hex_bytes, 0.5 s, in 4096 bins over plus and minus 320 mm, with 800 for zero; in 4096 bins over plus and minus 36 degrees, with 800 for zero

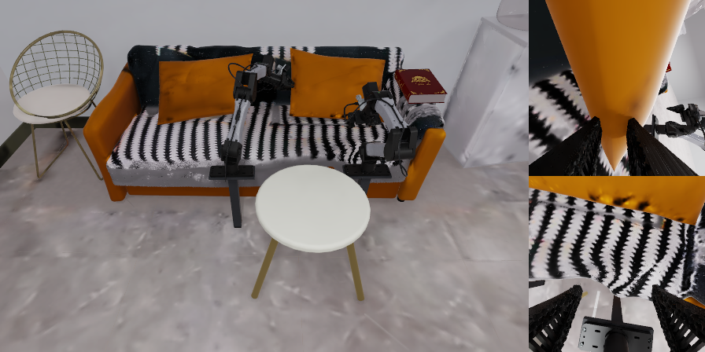R 432 930 1337, -8 86 50, 99 1 15, 94. L 143 917 1681, 90 43 7, 40 -73 -56, 30. Camera 1459, -1 68 73, 100 1 0

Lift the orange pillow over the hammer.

80080080080080080000082FA0C6C95FC7C15E7FFF
